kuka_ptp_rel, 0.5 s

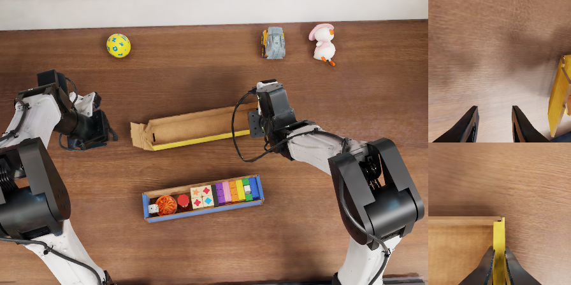R joints 20 114 60 2 8 7, 450 -112 26, 62 9 -78, 16 -99 1, 9. L joints 13 120 84 -54 22 4, 387 281 42, 8 -37 -93, 17 -91 38, 31. Camera 33 30 896, 37 -1 -93, -3 -100 0

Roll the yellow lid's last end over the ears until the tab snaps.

R: GRIP(0.5)
L: PTP_REL {A1 -0.23, A2 0.73, A3 -0.49, A4 1.14, A5 0.03, A6 -0.01}
L: GRIP(31.4)
